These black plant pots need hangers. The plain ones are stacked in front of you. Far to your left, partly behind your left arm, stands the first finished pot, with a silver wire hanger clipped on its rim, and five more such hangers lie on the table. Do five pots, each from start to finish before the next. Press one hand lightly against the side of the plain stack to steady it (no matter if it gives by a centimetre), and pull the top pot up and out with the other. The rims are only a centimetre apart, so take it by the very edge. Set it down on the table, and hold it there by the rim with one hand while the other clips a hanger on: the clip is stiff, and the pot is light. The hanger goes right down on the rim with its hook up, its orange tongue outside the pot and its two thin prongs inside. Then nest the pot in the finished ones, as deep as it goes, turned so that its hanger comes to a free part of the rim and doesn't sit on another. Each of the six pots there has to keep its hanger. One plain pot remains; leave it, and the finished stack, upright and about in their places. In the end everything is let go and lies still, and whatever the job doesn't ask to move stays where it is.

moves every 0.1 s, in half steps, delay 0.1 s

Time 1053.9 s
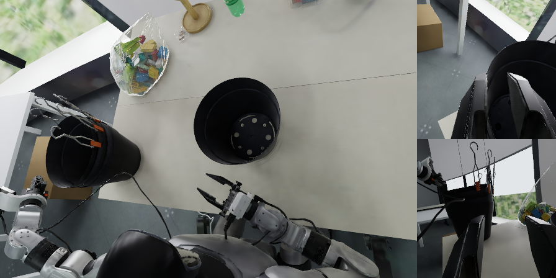C560 R429631266422464551550513586035e507651219 L300609268437539567562474574017e362605214

done
